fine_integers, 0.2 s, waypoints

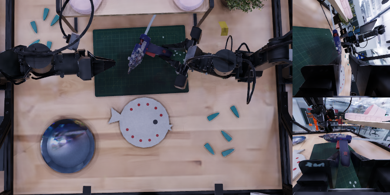R 63 -59 76, 32 92 -22, 95 -32 3, 26. L 25 91 132, 8 -96 -27, -36 -28 89, 17. Camera -115 -5 844, 6 0 -100, -2 -100 0
6336,-5868,7638,-16255,-11921,-13354,2590,2511,9090,13169,18382,-2879,3309,1679

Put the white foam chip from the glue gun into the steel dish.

6336,-5868,7638,-16263,-11929,-13351,0,3441,7908,11204,18442,-1856,2334,1632
